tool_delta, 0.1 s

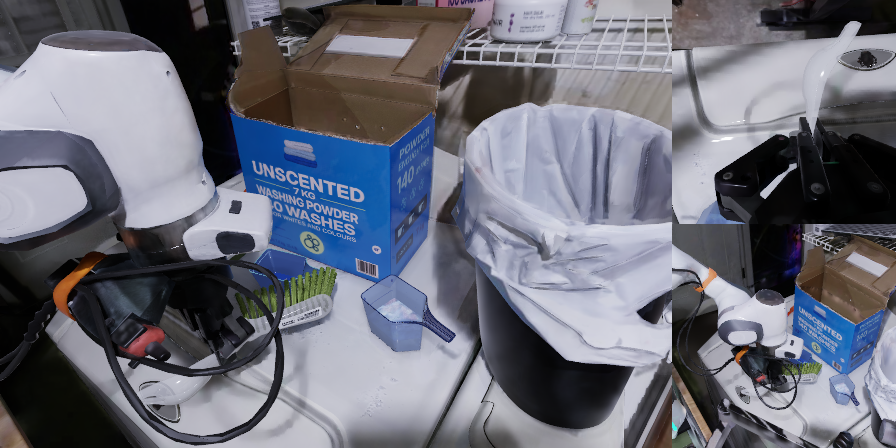R -164 378 292, -1 100 1, -77 -2 63, 9. Camera 443, -4 57 82, 100 8 0

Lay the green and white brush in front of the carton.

R491490498502500500491
